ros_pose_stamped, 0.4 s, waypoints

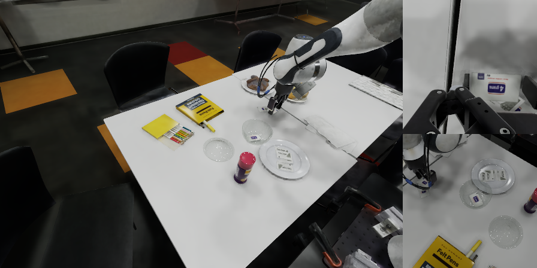R 633 -254 9, 0 -1 -100, -9 100 -1, 68. Camera 249 528 618, 53 -45 -72, -59 -80 7
pose: {position: {x: 0.6333, y: -0.2537, z: 0.0093}, orientation: {x: 0.046, y: -0.999, z: 0.003, w: 0.001}}
gripper: {position: 0.0676}

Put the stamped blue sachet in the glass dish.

pose: {position: {x: 0.6354, y: -0.2532, z: 0.0087}, orientation: {x: 0.046, y: -0.999, z: 0.001, w: -0.001}}
gripper: {position: 0.0675}
